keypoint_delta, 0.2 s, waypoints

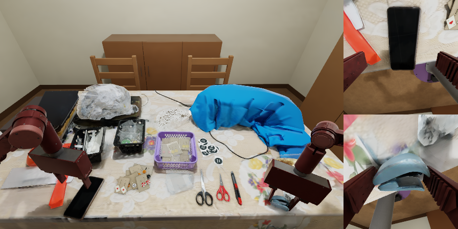R 408 632 294, -8 99 -12, 86 1 -51, 59. L -344 542 321, -1 100 0, 98 0 -19, 92. Base. Camera 651, 0 60 80, 100 0 0

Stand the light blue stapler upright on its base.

R500500500504500498496500502 L500500500500500500500500500 B500500500
